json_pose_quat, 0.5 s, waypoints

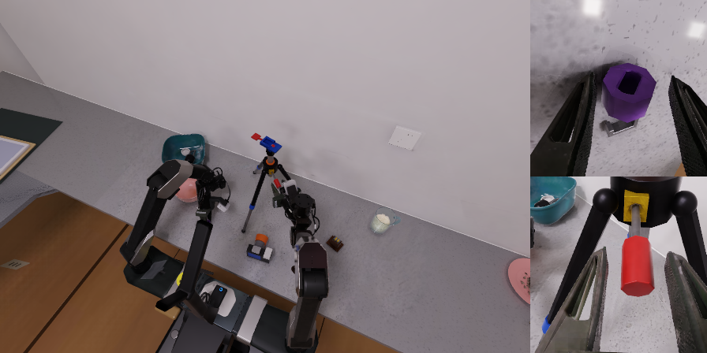R 401 -81 282, 67 73 -12, 74 -68 0, 34. L 255 181 30, -42 -21 -88, -86 -21 46, 45. Camera -161 -277 1152, 54 24 -81, 41 -91 0
{"right": {"position": [0.401, -0.081, 0.282], "rotation": [0.268, -0.686, -0.300, -0.607], "gripper": 0.034}, "left": {"position": [0.255, 0.181, 0.030], "rotation": [0.219, 0.770, -0.590, -0.104], "gripper": 0.045}}

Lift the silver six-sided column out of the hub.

{"right": {"position": [0.382, -0.108, 0.304], "rotation": [0.209, -0.664, -0.288, -0.658]}, "left": {"position": [0.279, 0.165, 0.077], "rotation": [0.238, 0.756, -0.609, 0.003], "gripper": 0.036}}
